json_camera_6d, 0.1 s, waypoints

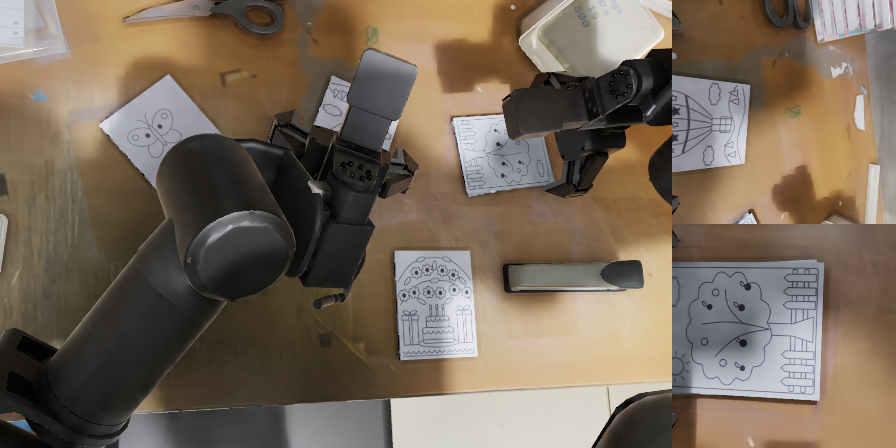R 249 -96 823, -27 18 95, -17 -98 13, 105. L 10 -94 707, 5 -45 89, 94 32 11, 107. Camera 706, 27 -17 -95
{"right": {"position": [0.249, -0.096, 0.823], "rotation": [-0.947, 0.124, -0.297, -0.170, -0.976, 0.134], "gripper": 0.105}, "left": {"position": [0.010, -0.094, 0.707], "rotation": [0.334, -0.832, -0.443, 0.941, 0.322, 0.105], "gripper": 0.107}}

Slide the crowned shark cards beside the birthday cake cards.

{"right": {"position": [0.250, -0.097, 0.823], "rotation": [-0.947, 0.125, -0.295, -0.170, -0.976, 0.133], "gripper": 0.106}, "left": {"position": [0.017, -0.076, 0.727], "rotation": [0.391, -0.851, -0.351, 0.920, 0.360, 0.152], "gripper": 0.107}}
